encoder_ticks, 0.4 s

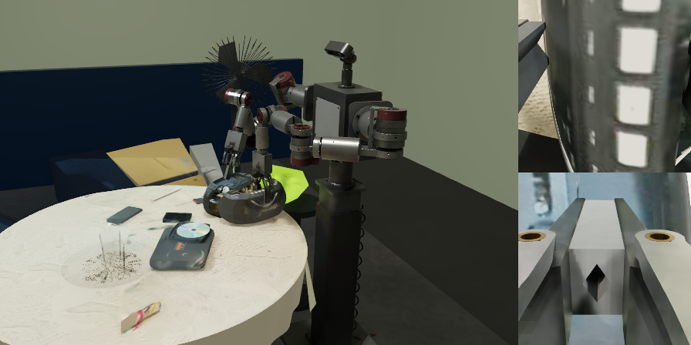R joints 151 -83 -97 -98 26 131 8, 412 -185 148, 34 19 -92, 51 -86 1, 0. L joints -2 112 -5 -48 -89 90 -102, 314 6 104, -1 0 -100, 28 -96 -1, 51. Camera 930 1682 870, -32 -88 -34, -94 34 0
3765,1102,940,932,2342,3543,2136,0,2026,3320,1990,1501,1036,3074,890,51

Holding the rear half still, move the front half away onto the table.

3764,1102,940,932,2342,3543,2136,0,2028,3306,1987,1472,1039,3077,874,9
